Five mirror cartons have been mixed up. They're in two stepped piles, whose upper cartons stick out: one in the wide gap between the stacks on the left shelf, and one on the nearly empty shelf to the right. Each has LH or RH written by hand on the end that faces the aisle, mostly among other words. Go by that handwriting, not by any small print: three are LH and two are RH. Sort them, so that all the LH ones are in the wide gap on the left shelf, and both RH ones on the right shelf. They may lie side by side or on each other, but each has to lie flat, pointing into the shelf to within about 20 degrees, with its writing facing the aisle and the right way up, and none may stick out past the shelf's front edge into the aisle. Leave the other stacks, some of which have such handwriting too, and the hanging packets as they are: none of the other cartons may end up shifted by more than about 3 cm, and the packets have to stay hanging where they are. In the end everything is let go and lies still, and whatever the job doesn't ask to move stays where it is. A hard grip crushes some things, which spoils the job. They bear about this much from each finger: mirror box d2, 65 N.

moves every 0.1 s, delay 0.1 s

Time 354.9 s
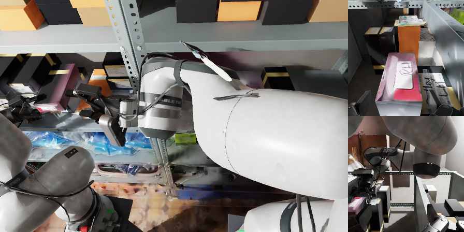C554 R416614344401500516500400500090e550555258 L344675397589499546500600501089e353591328

L499500499499500500460
L500500500500500501460
L501500500500500501460
L501500500500500500460
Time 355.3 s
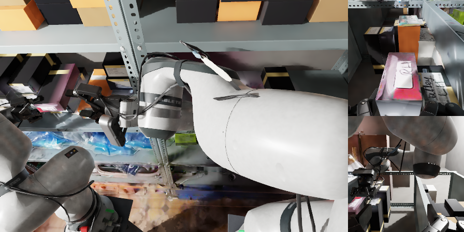C554 R416614344401500516500400500090e550555258 L344675397589500546500600500058e353590328

L501500499500500500460
L500500499500501500460
L500500500500501500460
hold
